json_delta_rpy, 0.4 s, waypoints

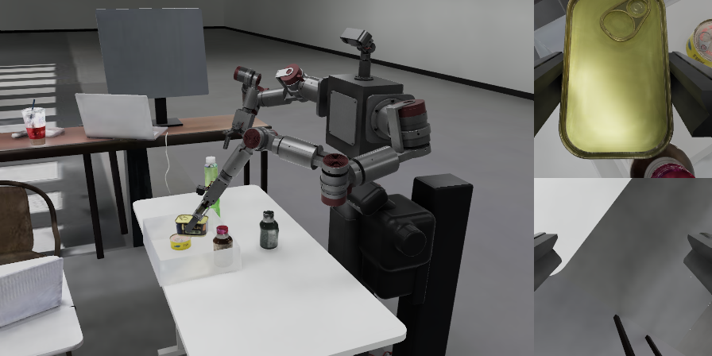R 320 -476 156, 32 -3 -95, 62 -75 23, 82. L 662 220 165, 51 -27 -82, -47 -88 1, 59. Camera 939 1676 853, -32 -88 -34, -94 34 0

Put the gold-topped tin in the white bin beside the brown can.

{"left": {"position": {"x": 21.5, "y": -44.0, "z": -68.3}, "rotation": {"roll": 0.5, "pitch": -0.2, "yaw": 8.7}, "grip": 0.22}}
